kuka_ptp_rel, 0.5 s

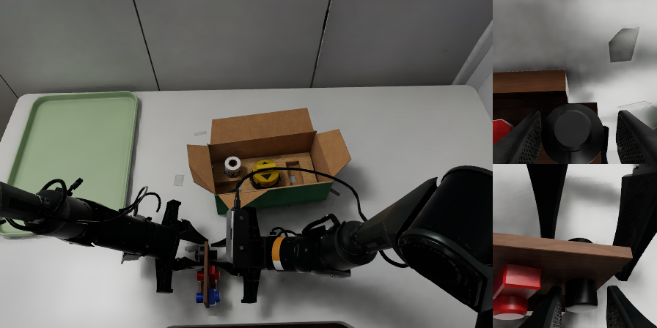R joints 45 119 -35 -35 -44 -12, 211 47 39, 18 80 -57, 96 -2 27, 26. L joints -18 109 -31 -92 42 -21, 214 80 38, 0 -70 -71, 100 -2 1, 42. Camera -1 -2 698, 53 -1 -85, -2 -100 0

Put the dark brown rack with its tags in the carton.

R: PTP_REL {A1 1.04, A2 -16.87, A3 4.73, A4 -2.79, A5 9.32, A6 9.58}
R: GRIP(25.2)
L: PTP_REL {A1 4.88, A2 -13.39, A3 -2.30, A4 26.83, A5 0.83, A6 -8.98}
L: GRIP(40.9)
